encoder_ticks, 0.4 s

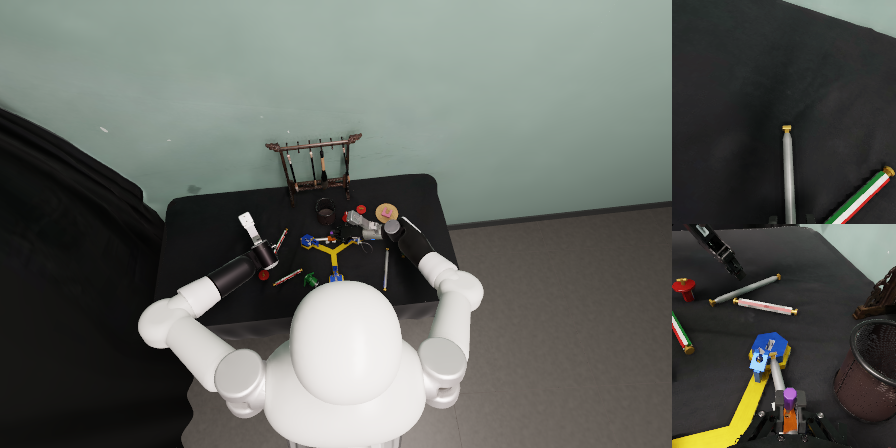R joints 61 27 -87 -49 57 -10 46, 538 3 72, 19 90 -39, 98 -21 0, 11. L joints -71 52 94 -96 -133 2 66, 491 295 60, 44 24 -87, 48 -88 0, 27. Camera 0 -2 1267, 44 0 -90, -5 -100 -2
2745,2356,1063,1487,2691,1930,2572,11,1242,2635,3119,954,540,2066,2801,27

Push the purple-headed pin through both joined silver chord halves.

2732,2354,1063,1491,2687,1908,2559,0,1242,2635,3117,954,539,2066,2802,28
